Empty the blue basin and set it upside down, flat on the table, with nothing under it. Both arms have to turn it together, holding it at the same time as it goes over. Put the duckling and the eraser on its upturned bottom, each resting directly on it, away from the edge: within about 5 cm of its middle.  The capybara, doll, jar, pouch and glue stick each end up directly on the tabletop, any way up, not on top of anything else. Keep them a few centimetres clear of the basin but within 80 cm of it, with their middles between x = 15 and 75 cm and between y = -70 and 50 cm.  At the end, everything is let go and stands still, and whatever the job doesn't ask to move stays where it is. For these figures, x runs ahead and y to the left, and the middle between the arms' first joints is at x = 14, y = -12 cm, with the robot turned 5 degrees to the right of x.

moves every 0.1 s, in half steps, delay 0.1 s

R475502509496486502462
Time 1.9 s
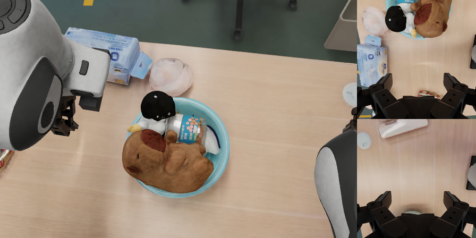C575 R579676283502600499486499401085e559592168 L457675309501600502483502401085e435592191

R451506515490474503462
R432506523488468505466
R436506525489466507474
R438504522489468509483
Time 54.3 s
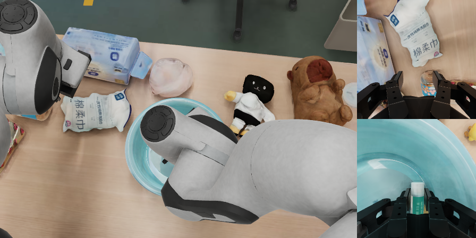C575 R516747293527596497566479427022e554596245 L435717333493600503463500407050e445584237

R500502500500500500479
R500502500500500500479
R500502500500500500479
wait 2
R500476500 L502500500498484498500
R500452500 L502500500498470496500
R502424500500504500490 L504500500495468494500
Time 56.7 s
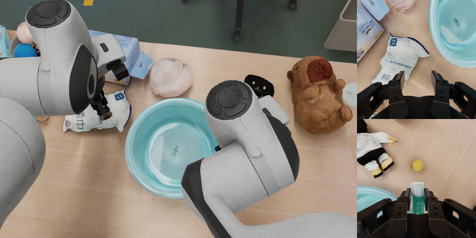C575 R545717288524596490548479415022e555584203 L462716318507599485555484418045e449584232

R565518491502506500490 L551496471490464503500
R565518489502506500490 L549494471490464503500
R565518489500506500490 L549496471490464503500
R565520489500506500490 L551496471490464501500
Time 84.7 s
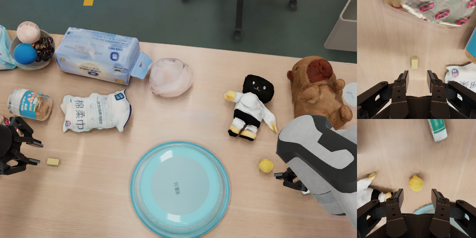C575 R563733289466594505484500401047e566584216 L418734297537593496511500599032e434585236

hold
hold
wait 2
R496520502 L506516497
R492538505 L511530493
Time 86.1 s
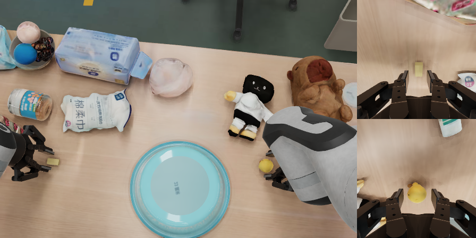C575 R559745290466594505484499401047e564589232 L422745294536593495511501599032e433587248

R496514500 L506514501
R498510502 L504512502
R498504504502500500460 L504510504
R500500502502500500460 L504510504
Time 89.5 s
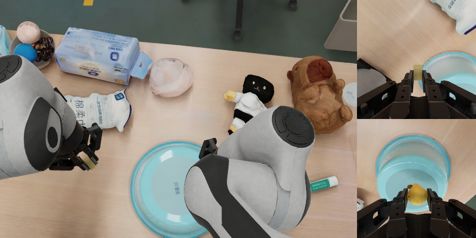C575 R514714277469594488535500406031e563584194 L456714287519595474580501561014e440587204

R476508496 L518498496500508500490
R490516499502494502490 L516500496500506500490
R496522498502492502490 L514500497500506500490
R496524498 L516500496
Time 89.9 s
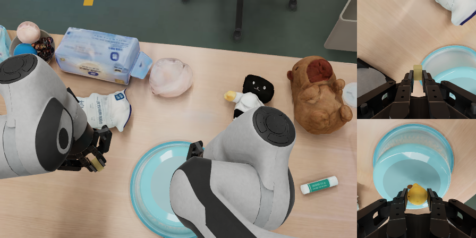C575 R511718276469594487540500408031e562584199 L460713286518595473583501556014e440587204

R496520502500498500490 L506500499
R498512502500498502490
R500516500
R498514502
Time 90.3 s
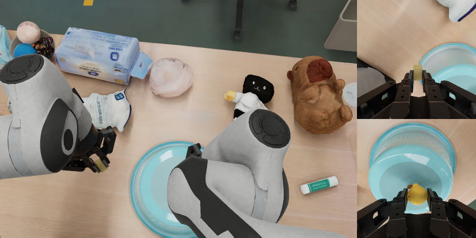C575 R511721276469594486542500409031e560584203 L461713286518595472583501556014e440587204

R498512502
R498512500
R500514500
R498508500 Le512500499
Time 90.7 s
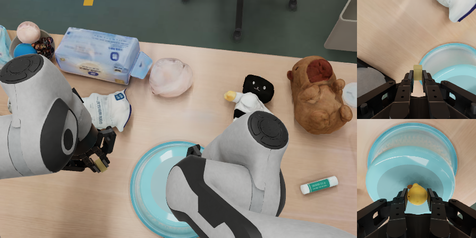C575 R510724276469594486542500409031e559584206 L461713286518594472583501556014e440587204

R498502502 Le512500499
hold
hold
hold
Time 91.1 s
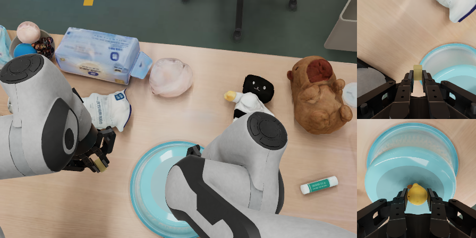C575 R510725276469594486542500409031e559584207 L461713286517595472583501555014e441587204

hold
hold
R500500500500498500517 L502500498498516500490
R500500500500498500517 L504500498496532498490
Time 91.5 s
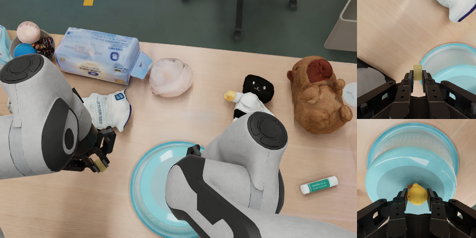C575 R510725276469594486542500409031e560584206 L461713286517594472586500552014e441586205

R511474505500500500517 L522500496496524500490
R519448508500500500510 L536500494498510500490
R531430511 L551502485500506500490
R537434508 L555502484500506500490
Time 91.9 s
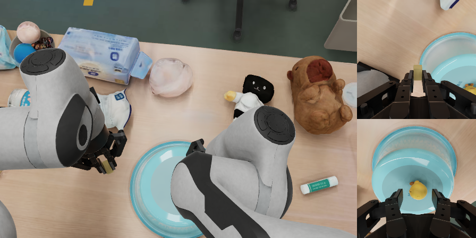C575 R513716278468594487542501409049e562584200 L468713284513594467591501540014e441586208

R533456509 L543502490
R539462508 L549502489500504500490
R549464509 L559504486500508498490
R563466510 L571504483500508498490
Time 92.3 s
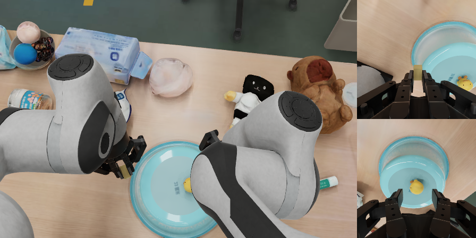C575 R521707280469594486542501409049e565584191 L478714281512593466593501536014e441585209

R567474507 L567504485500506500490
R565486503 L557504488500506500490
R563488504 L557504486500506500490
R559488502 L551510489500504498490
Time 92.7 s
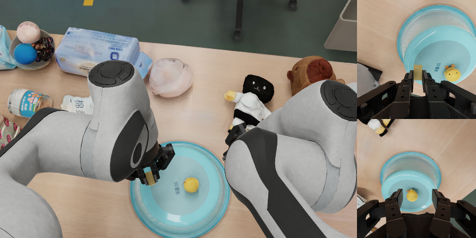C575 R534703282469594486542501409049e566585187 L491714278510593465595501531014e442585213

R555488502 L545516489500506498490
R551490503 L530528495500506498490
R549490503 L518536496500506500490
R528494499 L504524502
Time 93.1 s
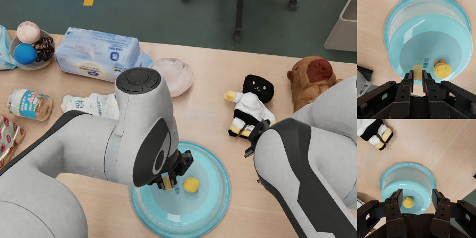C575 R544701283469594486542501409049e566585186 L497719276510593464596501528014e445584219

R524494500 L502520500
R524494500 L500518500500502498490
R526494499 L500520500
R522496498 L500518502
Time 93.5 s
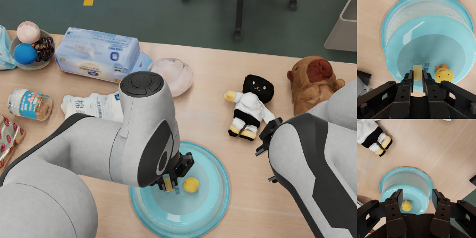C575 R549700283468594486542501409049e567585185 L498723276509593463596501527014e447584223

R516496498 L500512502
R520496500 L500512500
R516496500 L500512500
R514496499 L502506500
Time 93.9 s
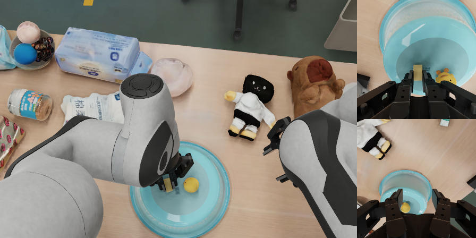C575 R552700283468594486542501409049e567586185 L497726276509593463596501527014e448584226

R514498499
R518496500
R514498499
R506498499
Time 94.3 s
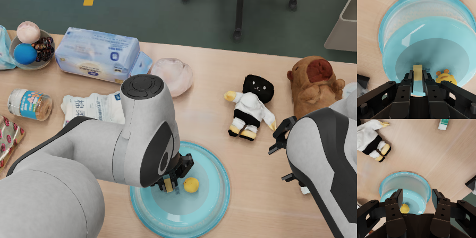C575 R555699284468594486542501409049e567586185 L498726276510593464596500527014e448584226

hold
hold
hold
L500500500500502500514
L500500502500502500514
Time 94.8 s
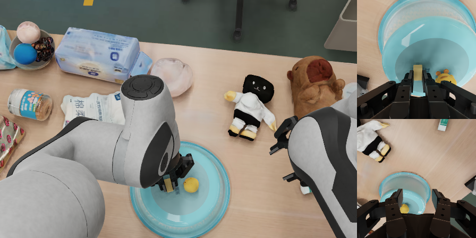C575 R555699283469594486542501409049e567586185 L498726276510593464597500526014e448584226

L495474511500500500514
L492448521500500500507
L477424531
L467422532
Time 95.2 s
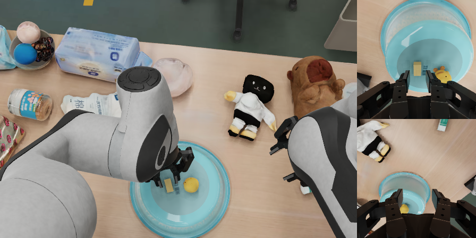C575 R555699283469594486542500409049e567586185 L496717280510593464597499526028e446584221

L457440529
L456454523
L455470517
L453474517
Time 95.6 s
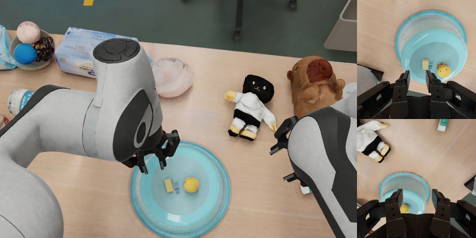C575 R555699283469594486542500409049e567586185 L488707285510593464596500526028e442584214

L453480515
L455484513
L472492505
L476492504
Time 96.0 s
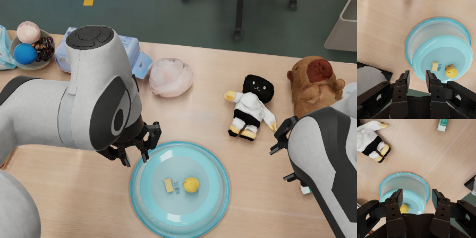C575 R555699283469594486542500409049e567586185 L480704287510593464596500526028e441585211

L477492506
L475492507
L478492504
L482494504
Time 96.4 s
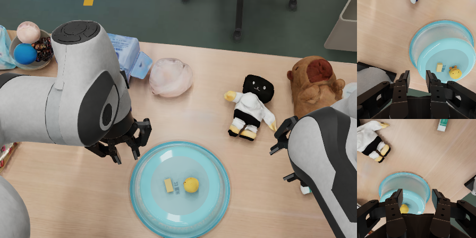C575 R555699283469594486542500409049e567586185 L476702288510593464597500526028e441585210

L480492504
L484494504
L488494503
L486496503
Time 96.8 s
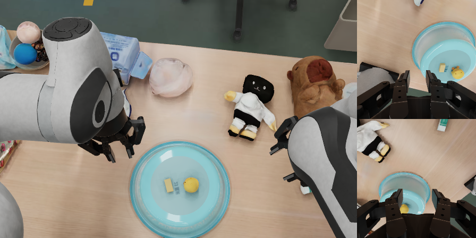C575 R555699283469594486542500409049e567586185 L473701289510593464597500526028e440585210

L482494504
L488496501
L494496501
hold
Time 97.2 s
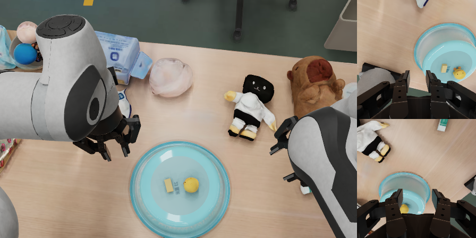C575 R555699283469594486542500409049e567586185 L471701290510593464596500526028e440585209

hold
hold
hold
hold
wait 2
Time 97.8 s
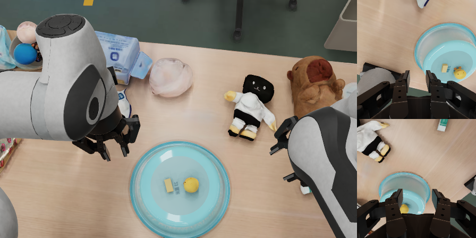C575 R555699283469594486542500409049e567586185 L471701290510593464597500526028e440585209

hold
hold
hold
hold
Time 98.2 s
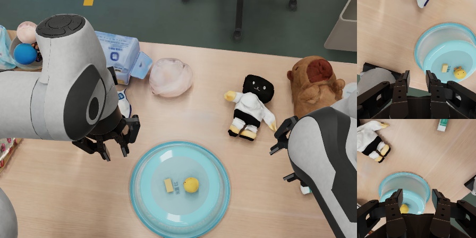C575 R555699283469594486542500409049e567586185 L471701290510593464597500526028e440585209

hold
hold
hold
hold
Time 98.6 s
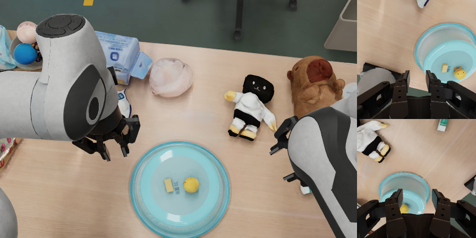C575 R555699283469594486542500409049e567586185 L471701290510593464597500526028e440585209

done
